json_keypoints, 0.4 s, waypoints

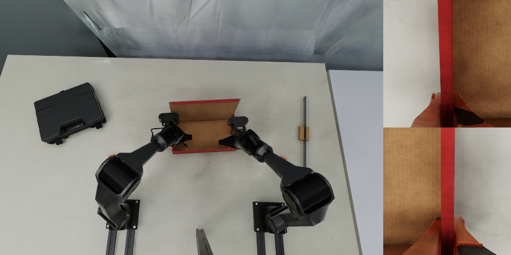R 300 -165 44, 24 0 -97, 7 -100 1, 8. L 292 106 46, 7 1 -100, 8 -100 0, 8. Camera 60 22 971, 31 0 -95, 2 -100 0
{"right": {"points": [271.0, -165.8, 160.3, 298.6, -151.1, 43.5, 300.7, -179.4, 43.9]}, "left": {"points": [284.5, 104.6, 165.7, 293.4, 91.5, 45.9, 291.3, 119.8, 46.0]}}

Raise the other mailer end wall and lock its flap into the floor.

{"right": {"points": [246.6, -150.0, 155.4, 271.9, -127.2, 37.4, 270.3, -179.3, 38.5]}, "left": {"points": [283.7, 121.7, 163.6, 290.3, 97.8, 43.3, 289.5, 150.2, 44.3]}}
